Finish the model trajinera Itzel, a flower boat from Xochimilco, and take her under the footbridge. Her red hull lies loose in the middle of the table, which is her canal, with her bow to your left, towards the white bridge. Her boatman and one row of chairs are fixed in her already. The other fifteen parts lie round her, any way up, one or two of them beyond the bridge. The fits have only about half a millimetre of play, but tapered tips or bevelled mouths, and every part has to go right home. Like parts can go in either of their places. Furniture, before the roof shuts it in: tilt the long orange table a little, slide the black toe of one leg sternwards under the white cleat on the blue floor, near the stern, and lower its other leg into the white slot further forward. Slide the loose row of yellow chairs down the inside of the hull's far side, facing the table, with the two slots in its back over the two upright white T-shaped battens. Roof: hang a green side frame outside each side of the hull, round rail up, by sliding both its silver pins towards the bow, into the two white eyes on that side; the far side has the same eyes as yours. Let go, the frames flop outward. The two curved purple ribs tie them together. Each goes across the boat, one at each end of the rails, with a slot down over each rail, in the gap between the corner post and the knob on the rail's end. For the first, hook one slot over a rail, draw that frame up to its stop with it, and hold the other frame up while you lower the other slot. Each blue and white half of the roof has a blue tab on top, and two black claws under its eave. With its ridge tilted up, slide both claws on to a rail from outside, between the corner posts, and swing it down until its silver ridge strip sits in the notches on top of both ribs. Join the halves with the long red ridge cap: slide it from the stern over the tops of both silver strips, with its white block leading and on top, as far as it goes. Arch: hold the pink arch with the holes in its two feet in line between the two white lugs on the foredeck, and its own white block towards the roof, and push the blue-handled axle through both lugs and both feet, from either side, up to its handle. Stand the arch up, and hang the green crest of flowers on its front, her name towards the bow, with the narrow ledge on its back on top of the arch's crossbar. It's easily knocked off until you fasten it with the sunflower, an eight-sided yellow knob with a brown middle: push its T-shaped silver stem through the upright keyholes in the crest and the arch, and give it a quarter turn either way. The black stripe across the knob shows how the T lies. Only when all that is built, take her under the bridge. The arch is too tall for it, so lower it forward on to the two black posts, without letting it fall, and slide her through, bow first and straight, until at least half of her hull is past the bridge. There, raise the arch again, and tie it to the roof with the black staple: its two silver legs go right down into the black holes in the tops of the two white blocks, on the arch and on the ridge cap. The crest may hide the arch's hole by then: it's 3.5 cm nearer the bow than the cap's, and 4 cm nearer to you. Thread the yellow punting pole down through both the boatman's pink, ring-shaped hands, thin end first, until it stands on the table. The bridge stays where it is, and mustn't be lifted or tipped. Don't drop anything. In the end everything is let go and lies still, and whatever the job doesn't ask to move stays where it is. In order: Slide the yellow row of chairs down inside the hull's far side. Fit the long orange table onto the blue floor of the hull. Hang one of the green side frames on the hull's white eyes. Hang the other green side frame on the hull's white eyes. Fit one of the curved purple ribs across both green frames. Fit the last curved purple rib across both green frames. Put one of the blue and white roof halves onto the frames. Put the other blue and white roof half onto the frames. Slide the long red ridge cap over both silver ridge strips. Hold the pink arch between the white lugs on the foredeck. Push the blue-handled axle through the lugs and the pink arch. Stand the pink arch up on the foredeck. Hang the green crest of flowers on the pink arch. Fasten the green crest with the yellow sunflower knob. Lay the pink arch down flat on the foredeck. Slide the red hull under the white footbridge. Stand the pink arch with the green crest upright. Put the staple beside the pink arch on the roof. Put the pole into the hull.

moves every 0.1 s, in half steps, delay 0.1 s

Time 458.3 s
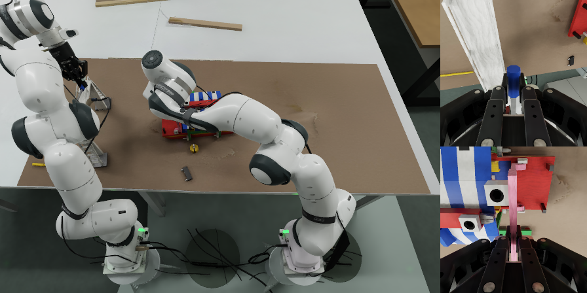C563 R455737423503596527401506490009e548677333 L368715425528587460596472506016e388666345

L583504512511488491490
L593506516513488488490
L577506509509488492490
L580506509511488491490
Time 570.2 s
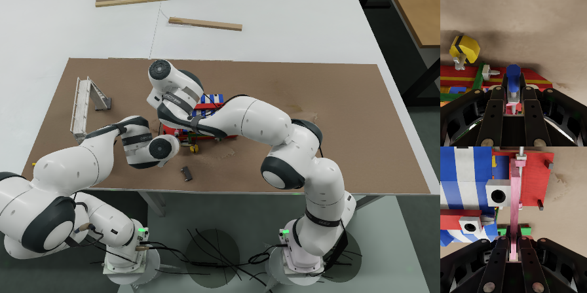C563 R457736420498594533400501491009e555668327 L457768388501586550400505493016e397648282

hold
hold
hold
L500502497503502500490
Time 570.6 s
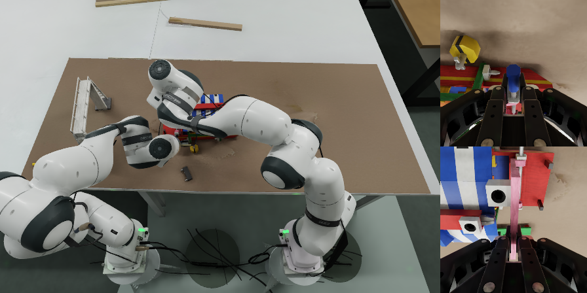C563 R457736420498594533400501491009e555668328 L457768388501587550400505493016e397648282

hold
L500504500506502500490
L500504500507502498490
L500502500506500500490
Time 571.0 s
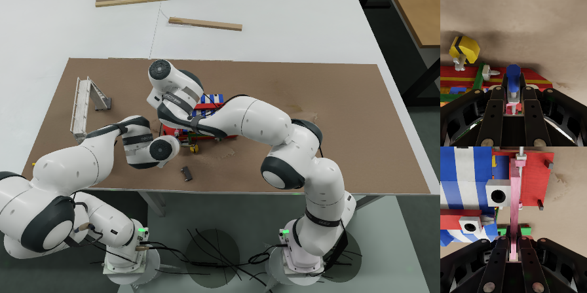C563 R457736420498594533400501491009e555668328 L457768388500586552400504494016e397648282

hold
hold
hold
hold
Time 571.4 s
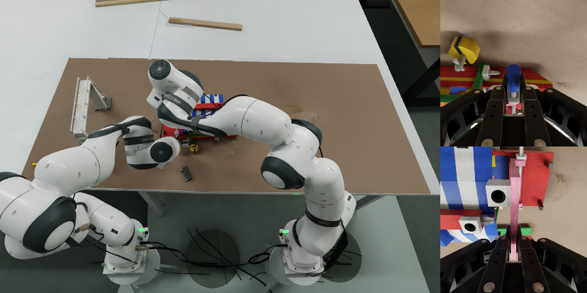C563 R457736420498594533400501491009e555668328 L457768388500585553400504493016e398648282

hold
hold
hold
hold
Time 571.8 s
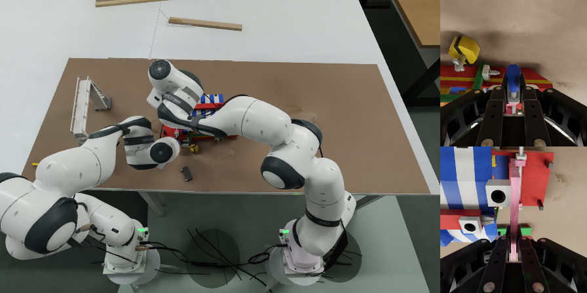C563 R457736420498594533400501491009e555668328 L457768388500585553400504493016e399648282

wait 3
L499500501
L499500504
L498500509
L498500511
